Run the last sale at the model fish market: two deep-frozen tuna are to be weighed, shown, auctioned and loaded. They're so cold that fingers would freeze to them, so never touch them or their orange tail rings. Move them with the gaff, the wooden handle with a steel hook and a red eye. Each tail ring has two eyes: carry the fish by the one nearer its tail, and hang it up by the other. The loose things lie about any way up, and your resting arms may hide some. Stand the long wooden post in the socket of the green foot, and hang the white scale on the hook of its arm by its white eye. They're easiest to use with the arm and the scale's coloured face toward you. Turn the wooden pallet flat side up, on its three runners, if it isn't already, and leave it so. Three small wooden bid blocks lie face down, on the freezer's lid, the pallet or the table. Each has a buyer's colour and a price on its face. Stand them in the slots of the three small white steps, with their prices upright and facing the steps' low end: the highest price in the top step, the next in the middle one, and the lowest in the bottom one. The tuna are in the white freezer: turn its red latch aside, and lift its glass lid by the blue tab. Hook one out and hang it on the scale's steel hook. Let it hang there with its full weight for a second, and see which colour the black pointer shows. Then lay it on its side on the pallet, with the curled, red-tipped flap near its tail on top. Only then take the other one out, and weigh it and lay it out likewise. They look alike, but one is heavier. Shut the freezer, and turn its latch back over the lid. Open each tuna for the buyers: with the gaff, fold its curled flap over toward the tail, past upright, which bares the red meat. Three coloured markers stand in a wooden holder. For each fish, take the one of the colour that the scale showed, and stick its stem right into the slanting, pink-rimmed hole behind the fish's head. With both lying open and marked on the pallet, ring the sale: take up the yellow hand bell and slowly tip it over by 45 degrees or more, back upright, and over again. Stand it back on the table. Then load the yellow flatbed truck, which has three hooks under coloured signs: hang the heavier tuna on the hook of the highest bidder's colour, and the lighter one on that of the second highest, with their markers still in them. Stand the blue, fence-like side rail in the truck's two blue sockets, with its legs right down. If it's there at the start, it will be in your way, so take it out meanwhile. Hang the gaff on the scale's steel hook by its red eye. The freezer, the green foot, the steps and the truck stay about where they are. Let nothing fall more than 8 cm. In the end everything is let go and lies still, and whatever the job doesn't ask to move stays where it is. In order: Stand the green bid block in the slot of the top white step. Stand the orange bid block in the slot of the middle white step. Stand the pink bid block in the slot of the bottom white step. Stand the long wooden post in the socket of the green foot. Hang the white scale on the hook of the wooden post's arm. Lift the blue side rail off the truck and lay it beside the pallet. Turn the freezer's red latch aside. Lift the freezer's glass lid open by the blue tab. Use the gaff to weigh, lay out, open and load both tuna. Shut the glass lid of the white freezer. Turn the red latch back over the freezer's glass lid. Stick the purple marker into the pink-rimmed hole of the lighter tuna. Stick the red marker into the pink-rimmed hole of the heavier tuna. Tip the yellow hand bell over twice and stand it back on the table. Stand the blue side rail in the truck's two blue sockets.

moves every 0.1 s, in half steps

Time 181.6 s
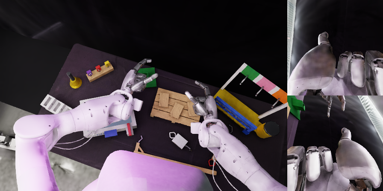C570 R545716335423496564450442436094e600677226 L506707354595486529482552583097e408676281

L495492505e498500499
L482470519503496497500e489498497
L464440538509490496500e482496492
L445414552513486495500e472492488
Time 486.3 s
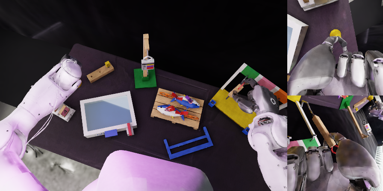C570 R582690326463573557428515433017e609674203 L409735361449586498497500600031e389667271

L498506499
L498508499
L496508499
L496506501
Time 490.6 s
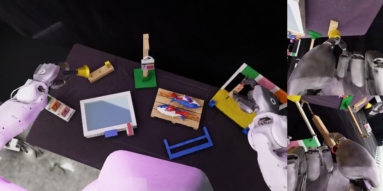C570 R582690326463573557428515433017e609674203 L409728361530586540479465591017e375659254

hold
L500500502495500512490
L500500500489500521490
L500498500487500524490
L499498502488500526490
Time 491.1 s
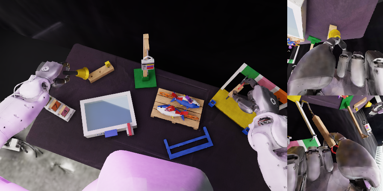C570 R582690326463573557428515433017e609674203 L409728361516593533485470594017e375658255

L500498502488500526490
L500498500487500524490
L500498500487500524490
L500498502488500526490
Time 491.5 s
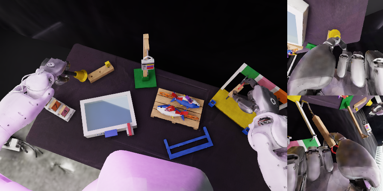C570 R582690326463573557428515433017e609674203 L408728361500597524489476597017e376658257

L502500501490500525490
L502500501489500523490
L500498502487500524490
L500498502488500526490
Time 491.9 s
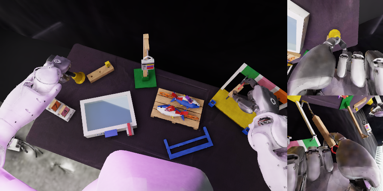C570 R582690326463573557428515433017e609674203 L408728361481597515493484598017e379660261

L502500500488500526490
L500500500487500524490
L500498502487500524490
L502498501488500526490
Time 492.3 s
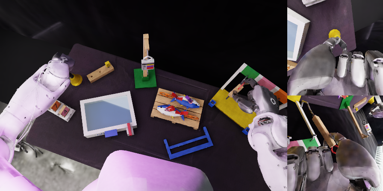C570 R582690326463573557428515433017e609674203 L408728361463593505495493600017e383662266

L502500501488500526490
L500500502487500524490
L502498501493502512490
hold
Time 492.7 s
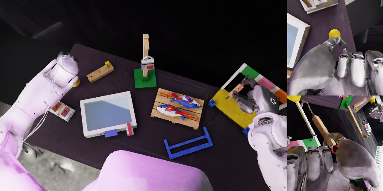C570 R582690326463573557428515433017e609674203 L409728361449586498496501600017e387664270

L498500500506500490490
L498500500511500479490
L496500499513498476490
L498500500515498476490
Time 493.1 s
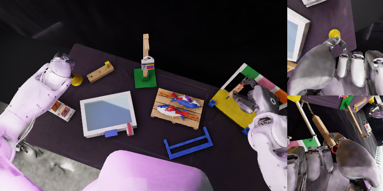C570 R582690326463573557428515433017e609674203 L409728361464593505496493600017e383663266

L496500501515500476490
L496500499513500476490
L498500499513500476490
L498500499513500476490
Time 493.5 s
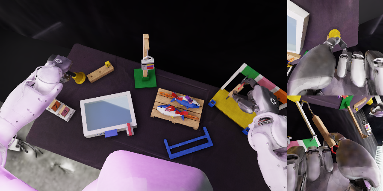C570 R582690326463573557428515433017e609674203 L409728361482597515494483598017e379660261

L498500499513500476490
L498500500513500476490
L498500500513500476490
L498500499513500476490
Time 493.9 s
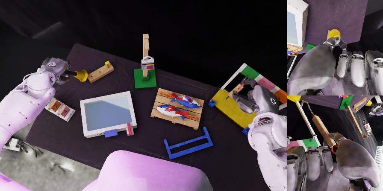C570 R582690326463573557428515433017e609674203 L409728361498597524490476597017e377658257

L498500499513500476490
L498500500513498476490
L498500500513498476490
L498500499513500476490
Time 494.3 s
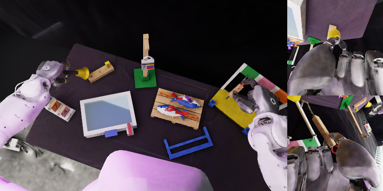C570 R582690326463573557428515433017e609674203 L409728361516593534484469594017e375658255

L498500499513500476490
L498500500513500476490
L500502500507500486490
hold
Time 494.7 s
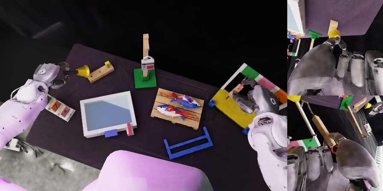C570 R582690326463573557428515433017e609674203 L409728361530586541479464591017e375659254

hold
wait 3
L500500500493500512490
L500500500487500524490
L498498500486500528490
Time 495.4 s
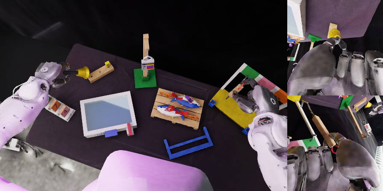C570 R582690326463573557428515433017e609674203 L409728361520592535483468593017e375658255

L498498500486500528490
L500498502486500528490
L500498502486500526490
L500498500486500526490
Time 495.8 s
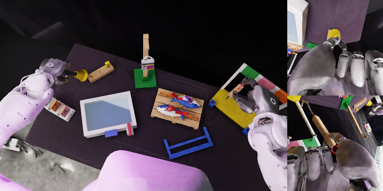C570 R582690326463573557428515433017e609674203 L408728361499597524489476597017e377658257

L500500500486500528490
L500500502486500528490
L502498501486500526490
L502498501488500526490
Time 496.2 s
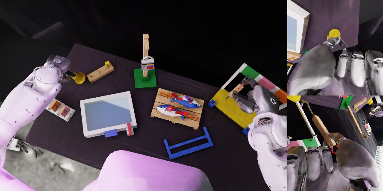C570 R582690326463573557428515433017e609674203 L409728361479597513494485599017e379660261

L500500500488500528490
L500500500486500528490
L500498502486500526490
L500498502486500526490
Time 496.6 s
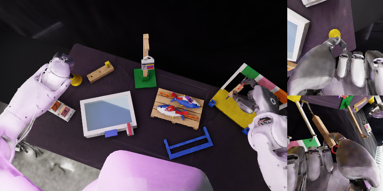C570 R582690326463573557428515433017e609674203 L408728361462592504495494600017e383663266

L502500500486500528490
L502506501492500516490
L500512502
L498514500
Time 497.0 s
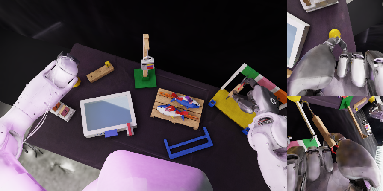C570 R582690326463573557428515433017e609674203 L409730361451587498496500600017e387665270

L500512500
L500510500500500502490
L498510500
L498508500499500502490
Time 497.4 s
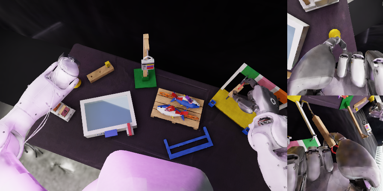C570 R582690326463573557428515433017e609674203 L409732361450587498496500600016e388666270

L498508500
L500508500
L500508500
L498504500
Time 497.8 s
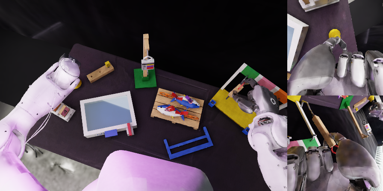C570 R582690326463573557428515433017e609674203 L409734361450587498496501600016e388666271

L498504500e501490504
L498506500e501490506
L498504500
L498506500
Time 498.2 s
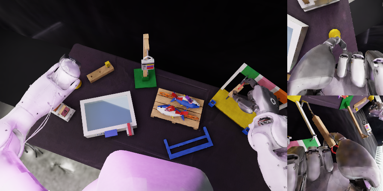C570 R582690326463573557428515433017e609674203 L409735361450586498496500600016e388665271

L498508500
L500508500
L500506500
hold
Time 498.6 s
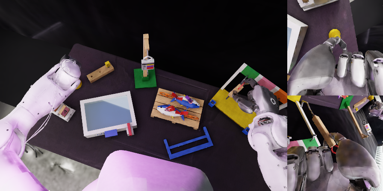C570 R582690326463573557428515433017e609674203 L409736361450587498496500600016e389666272

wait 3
L498502499500500502524
L498502499500500502524
L500500500500500500516
hold
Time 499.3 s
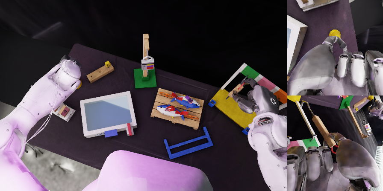C570 R582690326463573557428515433017e609674203 L409736361449586498496500600035e389666272

hold
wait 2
L506490501
L512480499
L513476501
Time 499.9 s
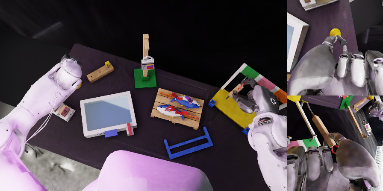C570 R582690326463573557428515433017e609674203 L410734361449586498496500600035e389665272

L511476502
L513478501
L513478501
L506486501
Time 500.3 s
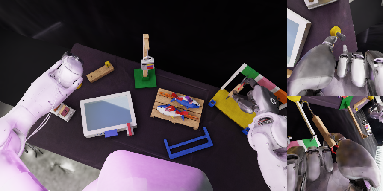C570 R582690326463573557428515433017e609674203 L413729361449586498496500600035e389664272

hold
hold
hold
R495502497502496500490e499502496
R479510491506490499490e497510488
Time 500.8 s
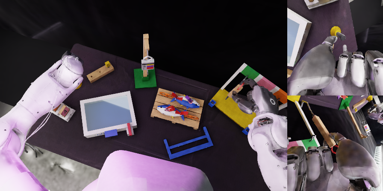C570 R581690326462573557430517431017e609675202 L413729361449586498496500600035e389664272

R462518480510482498490e495518479
R447524468512474497490e493522469
R435530454515468494490e491524461
R426532442517464494490e489524453
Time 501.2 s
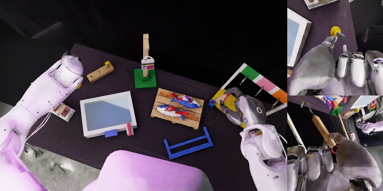C570 R569696317452568555447527420017e607679195 L413729361449586498496500600035e389664272

R423532430517462494490e488522449
R426532421519460491490e487516447
R429530418516460490490e488510449
R435526419512464491490e489506453
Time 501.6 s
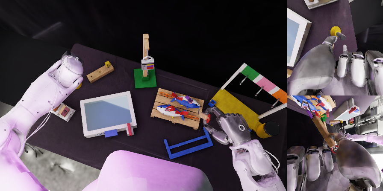C570 R553702299441565547475540412017e604683184 L413729361449586498496500600035e389664272

R447522426510470491490e490502459
R462518443509476494490e493500471
R477510466503486497490e496498484
R493502487e499498494
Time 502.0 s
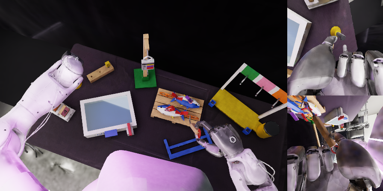C570 R546705289437566541490545411017e603683178 L413729361449586498496500600035e389664272

hold
hold
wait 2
R498512500
R498522500502502500490
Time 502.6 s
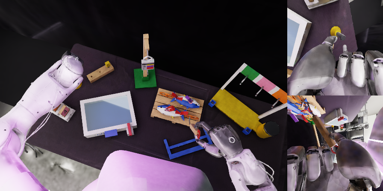C570 R546707289437566541490545411017e603684178 L413729361449586498496500600035e389664272

R499522502
R499524502500502500490
R499522502
R499522502500504500490
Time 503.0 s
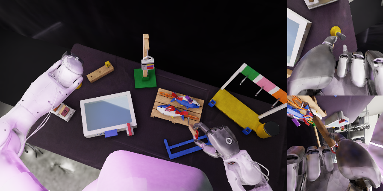C570 R545712289438566542488546412017e601686178 L413729361449586498496500600035e389664272

R499520506
R500518508
R499508504
R499502504
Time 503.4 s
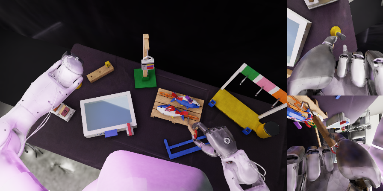C570 R545715290438566543488545412017e600688178 L413729361449586498496500600035e389664272

R500502508
R501500512
R501496514
R501496512
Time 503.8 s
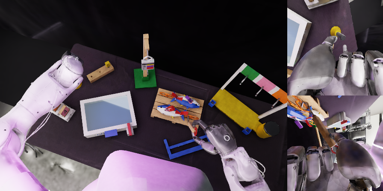C570 R546715293438566543487546412017e599690180 L413729361449586498496500600035e389664272

R502498508
R501496506
R500494508
R500496510
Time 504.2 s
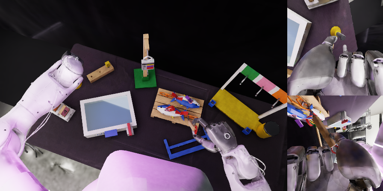C570 R546714295438566543488546412017e599691182 L413729361449586498496500600035e389664272

R502496508
R501496504
R501496504
R501494506
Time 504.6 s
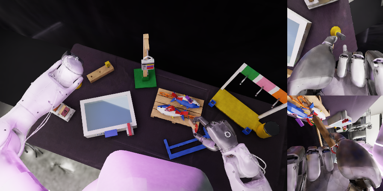C570 R546713296438566543488546412017e599691183 L413729361449586498496500600035e389664272

R501486504
R500482502
R500486500
R500490500
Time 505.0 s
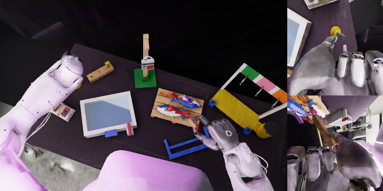C570 R546711296438566543488546412017e599690183 L413729361449586498496500600035e389664272

R500496500
hold
hold
hold
R500488500
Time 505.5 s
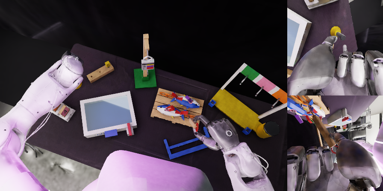C570 R546710296438566543488546412017e600690183 L413729361449586498496500600035e389664272

R498476499502502501490
R498476499
R496476499
R494474499502500500490
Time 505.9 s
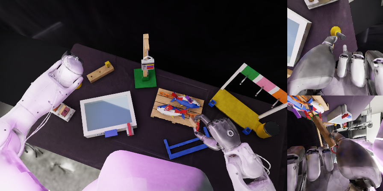C570 R545705296438565544487546412017e600689182 L413729361449586498496500600035e389664272

R494474501
R496482501
R496482499502500500490
R492476500
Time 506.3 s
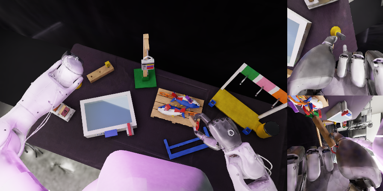C570 R544700296438565545487548413017e601688183 L413729361449586498496500600035e389664272

R490474500502500500490
R494484501
R492484502
R488478501502500500490
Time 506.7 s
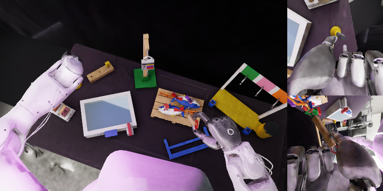C570 R542695296438564546487549414017e601688184 L413729361449586498496500600035e389664272

R486476501
R492484502
R490486502502500500490
R484482502
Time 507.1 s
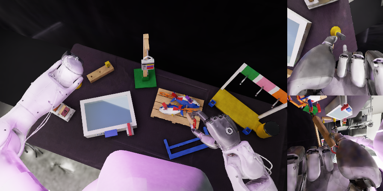C570 R540692296439564546487550414017e601688185 L413729361449586498496500600035e389664272

R482480502502500500490
R482480504504500501490
R481482505
R480482503
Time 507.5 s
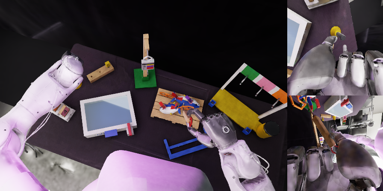C570 R535688297438563547487551415017e600690187 L413729361449586498496500600035e389664272

R486486503
R484488504502500500490
R478486503
R480486503502500500490
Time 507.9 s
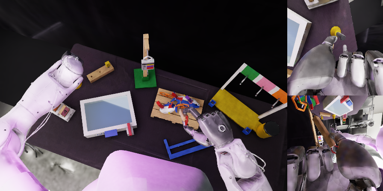C570 R531685297439563548487552416017e599692191 L413729361449586498496500600035e389664272

R481488505
R477490506502500500490
R479490505
R479490505502500500490
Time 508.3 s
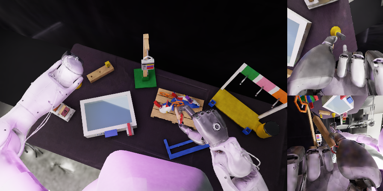C570 R527683298439562549487553416017e598694194 L413729361449586498496500600035e389664272

R474492504
R476492504502500500490
R479494505504500499490
R475496506
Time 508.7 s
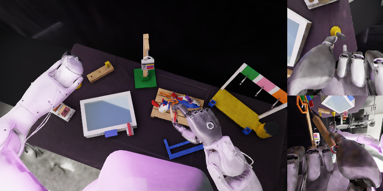C570 R521681300439562550488555417017e595697198 L413729361449586498496500600035e389664272

R476496504
R478494503502500501490
R479494505
R488496503
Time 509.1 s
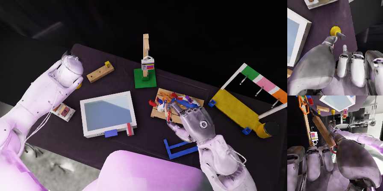C570 R517680300439561551487556418017e593699201 L413729361449586498496500600035e389664272

R492492502
R488486503
R492480502
R496474501
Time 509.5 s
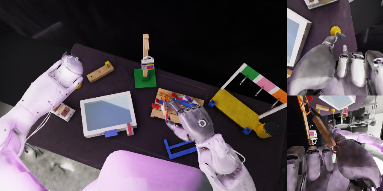C570 R515677301439561551487556418017e592699204 L413729361449586498496500600035e389664272

R496474501
R498474500
R500472500
R500476500
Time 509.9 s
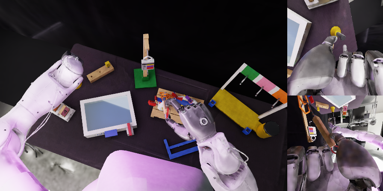C570 R515672301439561551487556418017e592699207 L413729361449586498496500600035e389664272

R500488500
R500496500
hold
hold
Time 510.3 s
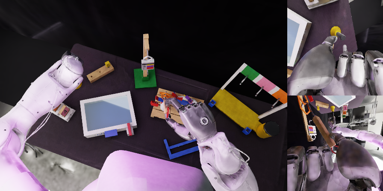C570 R515671301439561551487556418017e592699207 L413729361449586498496500600035e389664272

hold
hold
hold
hold
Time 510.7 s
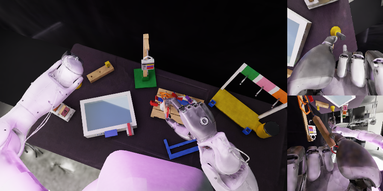C570 R515671301439561551487556418017e592699207 L413729361449586498496500600035e389664272

hold
hold
hold
hold
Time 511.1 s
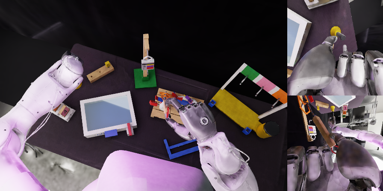C570 R515671301439561551487556418017e592699207 L413729361449586498496500600035e389664272

hold
hold
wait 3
R507492502502502500490
R515482505502504500490
